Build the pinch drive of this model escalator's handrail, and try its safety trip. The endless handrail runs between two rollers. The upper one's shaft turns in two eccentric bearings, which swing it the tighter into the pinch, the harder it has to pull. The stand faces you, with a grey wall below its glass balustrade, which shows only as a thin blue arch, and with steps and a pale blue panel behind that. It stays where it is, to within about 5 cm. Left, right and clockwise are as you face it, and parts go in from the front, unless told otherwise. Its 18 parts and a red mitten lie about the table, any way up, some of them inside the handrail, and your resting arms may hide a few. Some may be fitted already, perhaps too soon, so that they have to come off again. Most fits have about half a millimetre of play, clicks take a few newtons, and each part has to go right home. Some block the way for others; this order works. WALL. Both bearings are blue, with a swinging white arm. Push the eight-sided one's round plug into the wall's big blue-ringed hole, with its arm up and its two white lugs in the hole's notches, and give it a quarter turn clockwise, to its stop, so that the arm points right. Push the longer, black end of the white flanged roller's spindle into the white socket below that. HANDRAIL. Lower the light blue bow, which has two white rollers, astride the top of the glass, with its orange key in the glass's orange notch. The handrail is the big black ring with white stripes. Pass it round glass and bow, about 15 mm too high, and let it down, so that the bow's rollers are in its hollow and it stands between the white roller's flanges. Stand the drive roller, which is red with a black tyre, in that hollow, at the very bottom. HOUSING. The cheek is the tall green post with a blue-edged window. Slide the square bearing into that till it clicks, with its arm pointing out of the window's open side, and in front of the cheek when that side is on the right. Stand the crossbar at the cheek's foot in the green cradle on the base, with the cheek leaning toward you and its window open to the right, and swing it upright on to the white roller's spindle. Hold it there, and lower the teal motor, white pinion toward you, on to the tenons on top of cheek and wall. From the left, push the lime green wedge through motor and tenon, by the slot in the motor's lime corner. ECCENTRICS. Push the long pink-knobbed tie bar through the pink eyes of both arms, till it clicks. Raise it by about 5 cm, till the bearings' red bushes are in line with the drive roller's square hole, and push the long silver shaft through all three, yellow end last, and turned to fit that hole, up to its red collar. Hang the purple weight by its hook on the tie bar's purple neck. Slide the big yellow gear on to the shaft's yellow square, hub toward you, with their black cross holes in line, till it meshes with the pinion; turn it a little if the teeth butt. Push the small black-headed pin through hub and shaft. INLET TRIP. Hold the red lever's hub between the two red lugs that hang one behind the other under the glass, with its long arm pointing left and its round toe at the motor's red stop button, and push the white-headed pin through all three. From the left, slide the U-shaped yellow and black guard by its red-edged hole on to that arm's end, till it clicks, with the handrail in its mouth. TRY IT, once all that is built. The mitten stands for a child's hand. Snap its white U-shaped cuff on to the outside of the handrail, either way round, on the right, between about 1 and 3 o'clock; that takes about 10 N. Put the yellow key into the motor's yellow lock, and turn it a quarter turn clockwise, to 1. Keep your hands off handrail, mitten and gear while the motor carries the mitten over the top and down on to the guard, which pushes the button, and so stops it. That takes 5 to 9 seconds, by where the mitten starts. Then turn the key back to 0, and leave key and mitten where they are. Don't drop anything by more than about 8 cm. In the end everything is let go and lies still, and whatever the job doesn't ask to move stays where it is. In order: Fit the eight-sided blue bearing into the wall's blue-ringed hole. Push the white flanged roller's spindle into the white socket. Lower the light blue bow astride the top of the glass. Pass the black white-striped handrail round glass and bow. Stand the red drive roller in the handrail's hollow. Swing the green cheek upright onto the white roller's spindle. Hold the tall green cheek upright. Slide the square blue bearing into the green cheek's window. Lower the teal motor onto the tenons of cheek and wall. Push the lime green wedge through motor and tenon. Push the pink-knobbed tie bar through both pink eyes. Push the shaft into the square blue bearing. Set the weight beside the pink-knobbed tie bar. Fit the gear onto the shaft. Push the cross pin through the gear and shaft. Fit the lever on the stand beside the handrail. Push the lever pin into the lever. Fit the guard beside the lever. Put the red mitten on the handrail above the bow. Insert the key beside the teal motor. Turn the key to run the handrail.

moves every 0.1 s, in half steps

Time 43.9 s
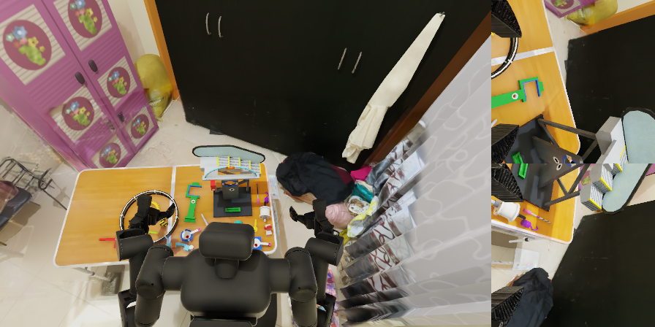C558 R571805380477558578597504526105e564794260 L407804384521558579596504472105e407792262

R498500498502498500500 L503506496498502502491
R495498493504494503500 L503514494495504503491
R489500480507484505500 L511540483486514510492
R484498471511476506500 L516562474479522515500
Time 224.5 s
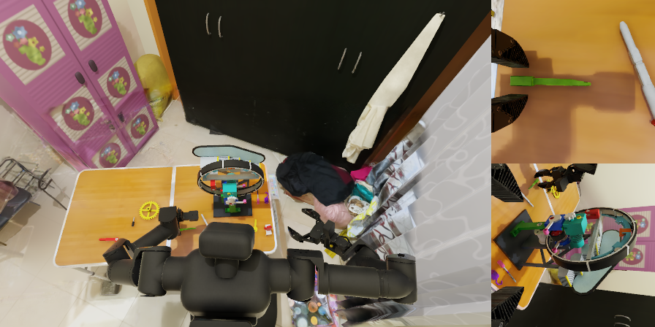C558 R557801362427526563565500576106e621720280 L411881370495600499515500401036e382780304

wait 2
L500494500
L500488500
L502468502
L502452502
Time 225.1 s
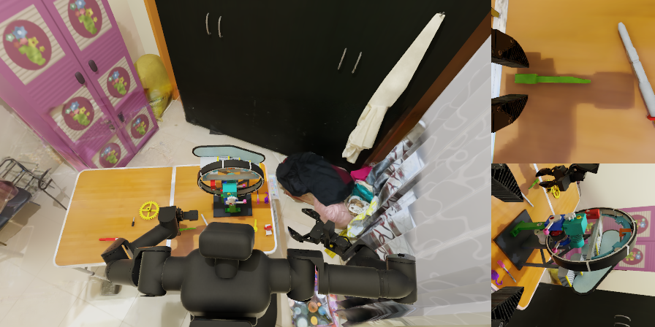C558 R557801362427526563565500576106e621720280 L411876369495600498515499401036e381778304

L503444507
L503442509
L497454508503500490508
L491468507505500483508
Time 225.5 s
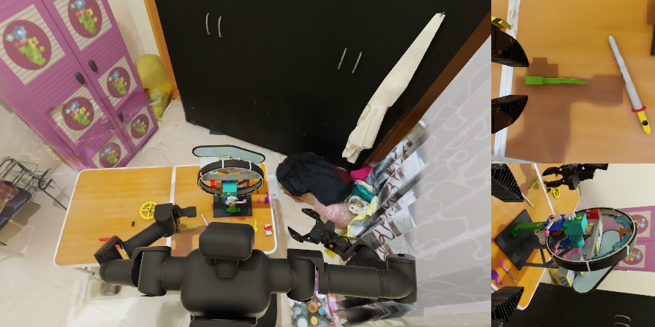C558 R557801362427526563565500576106e621720280 L412867370499600499515500401038e377774304

L476484498506500473506
L474492498508500463500
L460496496506496460500
L460498496506496460500
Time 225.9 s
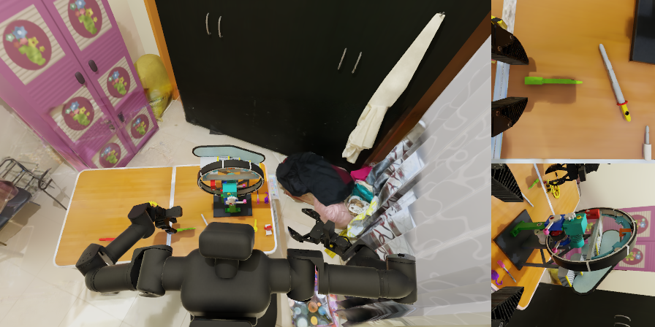C558 R557801362427526563565500576106e621720280 L408865370529596505514500401044e368765294

L460500496505498466500
L464500495504498472500
L474502498503498482500
L482504499501498492500
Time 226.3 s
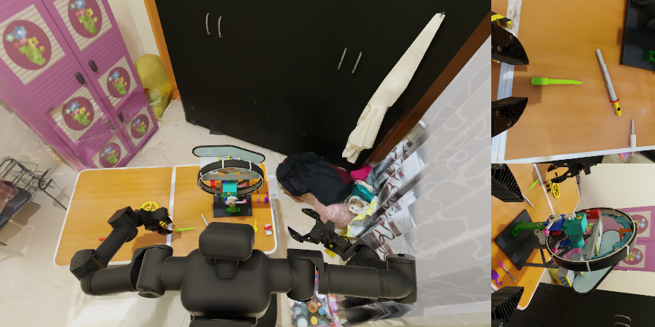C558 R557801362427526563565500576106e621720280 L403864369545589507515501401044e366763291

L496502499
hold
hold
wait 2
L508514503
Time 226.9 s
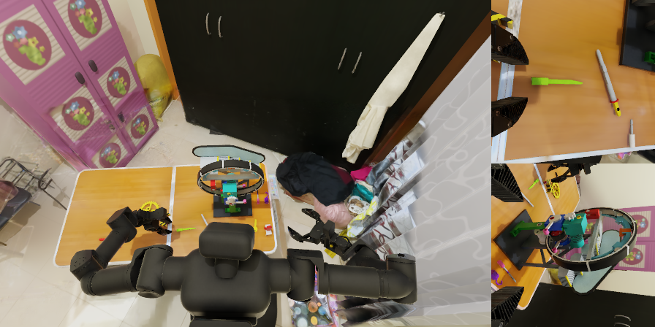C558 R557801362427526563565500576106e621720280 L403865369546588508515501401044e367764291

L514530504
L526548504
L531558507
L521536505
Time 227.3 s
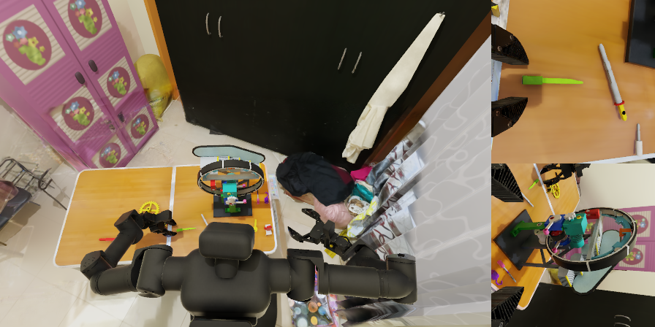C558 R557801362427526563565500576106e621720280 L408875369546588507515500401044e372771293

L513524506
L513528508
L518526503
L509514505
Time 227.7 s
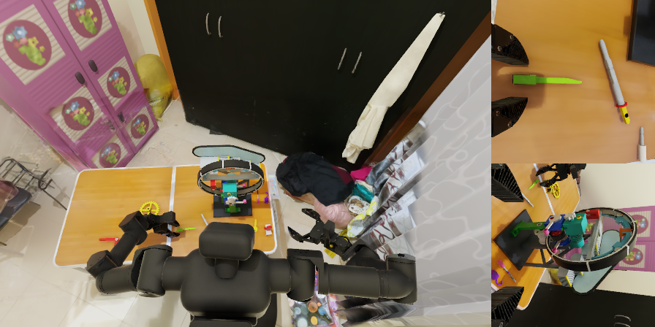C558 R557801362427526563565500576106e621720280 L410879370547588507515500401044e375774294

L501506506
hold
L500500502500500500460
L500498502500500500460
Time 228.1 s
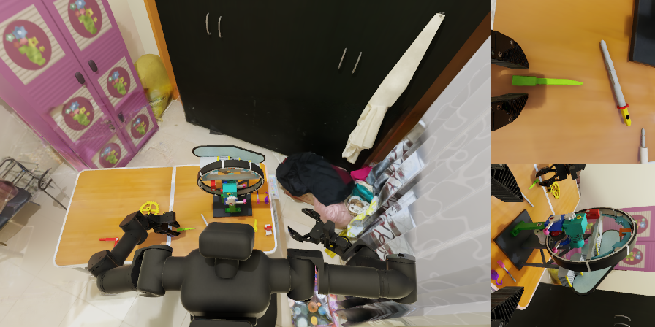C558 R557801362427526563565500576106e621720280 L410880370546588508516500401024e375775295

L500498502500500500467
L500498502500500500487
L500498502500500500488
L500500500500500500488
L500500500500500500488
L500490500
L498480500
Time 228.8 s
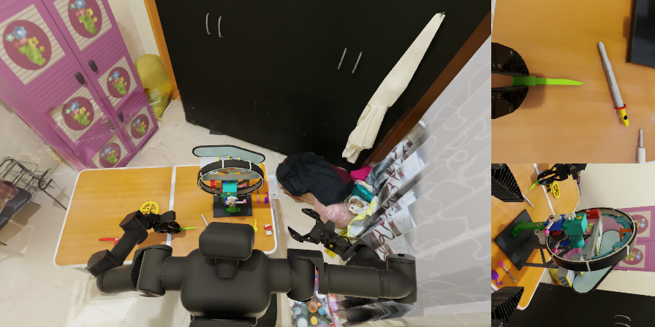C558 R557801362427526563565500576106e621720280 L411879371547588508516500401013e375775295

L486454496
L479432493
L478436497
L484452496
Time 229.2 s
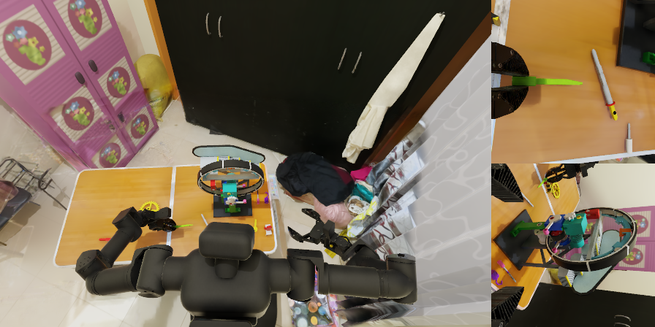C558 R557801362427526563565500576106e621720280 L407868370547588508516501401013e369767292

L493476495
L497494495
L499502496
hold
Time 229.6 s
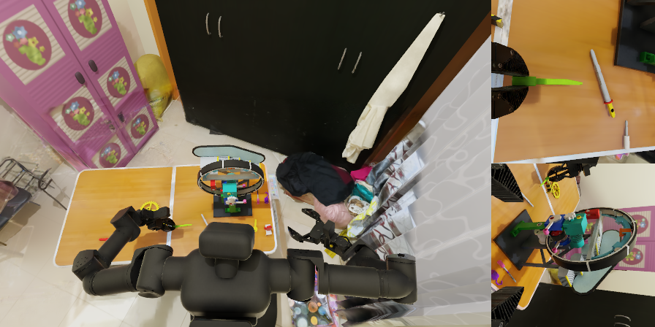C558 R557801362427526563565500576106e621720280 L407865370547588508516500401013e367764291

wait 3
L504494501506500501490
L508488503510500502490
L525472506524502502490
L537456512540504504490
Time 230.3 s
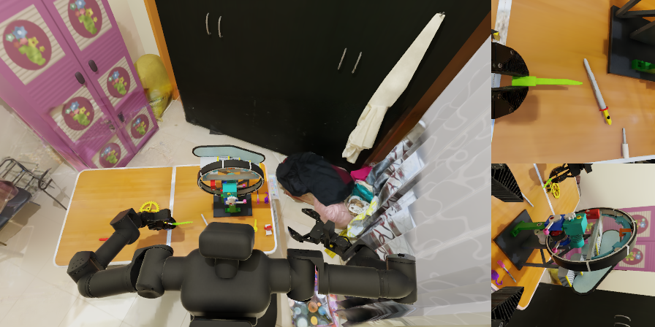C558 R557801362427526563565500576106e621720280 L409860373545587521516516403014e365759288

L549444508548506503490
L555438509554508504490
L562432507558508505490
L566428506562508505490
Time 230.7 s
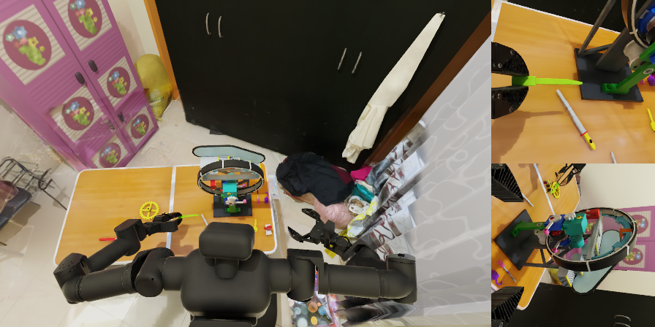C558 R557801362427526563565500576106e621720280 L420845378543571555510557419014e361750282

L566430506562506505490e508508451
L566430508562506503490e518532448
L565426514562504502490
L563428514562504503490
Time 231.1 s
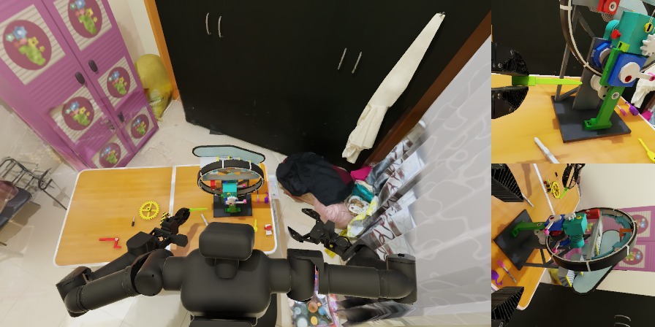C558 R557801362427526563565500576106e621720280 L432830381543539581504589455014e364755273

L560428517560504503490
L558434517556504503490
L548446519546504503490
L541454521540502502490
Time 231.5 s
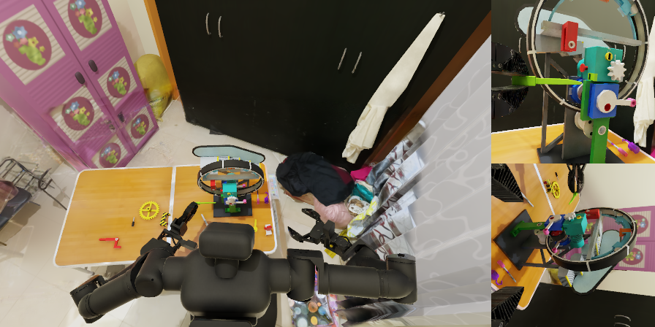C558 R557801362427526563565500576106e621720280 L443816385546507589500600492014e371766270

L529474535526500500490
L524496544510500500490
L516498543
L513500534
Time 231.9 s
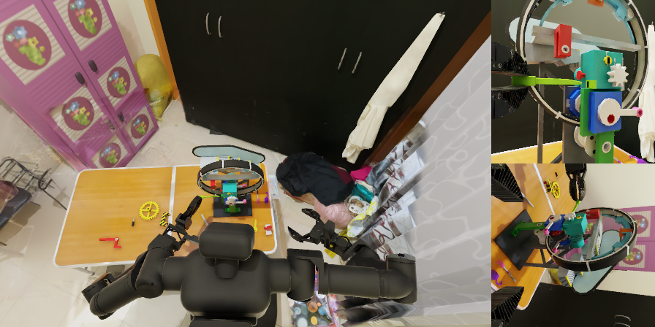C558 R557801362427526563565500576106e621720280 L448815392546500589500600500014e376774272

L507502521
L504498513
L503498505
L504498503
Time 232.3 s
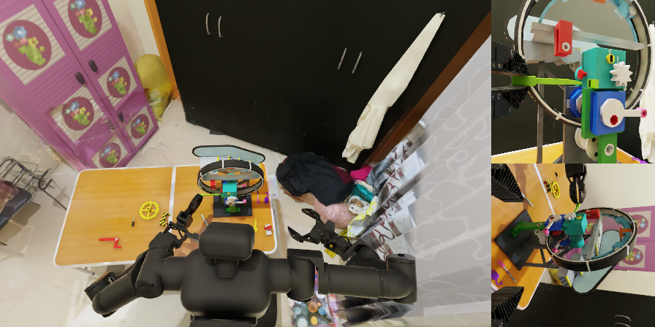C558 R557801362427526563565500576106e621720280 L448815394546500589500600500014e377776274

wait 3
L506498499
L510500500500504500490
L512500500
L510498502
